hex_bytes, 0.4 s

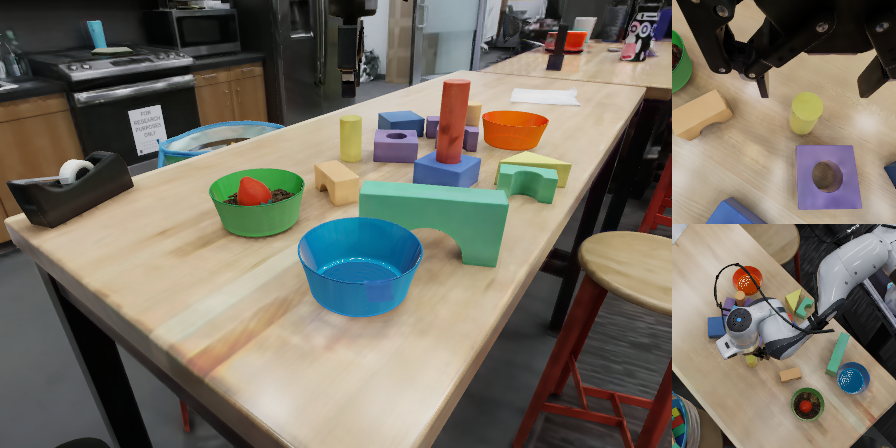R 24 145 718, 0 100 0, 12 0 99, 88. Camera 262, -1 48 88, 100 1 0

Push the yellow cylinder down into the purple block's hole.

80480795D800800800000
